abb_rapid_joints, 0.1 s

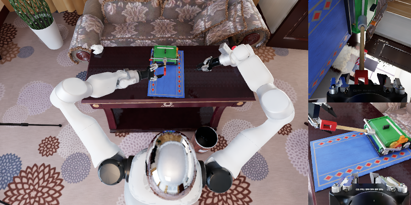R joints -121 -51 68 62 86 -11 -61, 652 -192 142, 23 63 -74, 94 -35 0, 29. L joints 125 55 -59 -90 148 31 19, 621 16 143, 47 -86 -22, 44 1 90, 63. Camera -84 43 1054, 46 2 -89, 6 -100 1
T_ROB_R: MoveAbsJ [-120.7,-51.2,68.1,62.3,86.4,-11.3,-61.3], vmax, fine, tool0;
T_ROB_R: g_MoveTo 28.5;
T_ROB_L: MoveAbsJ [125.4,54.6,-59.1,-89.9,147.9,30.8,18.9], vmax, fine, tool0;
T_ROB_L: g_MoveTo 63.3;

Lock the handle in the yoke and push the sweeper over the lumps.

T_ROB_L: MoveAbsJ [125.2,54.3,-58.9,-90.2,147.8,30.8,18.6], vmax, fine, tool0;
T_ROB_L: g_MoveTo 63.9;
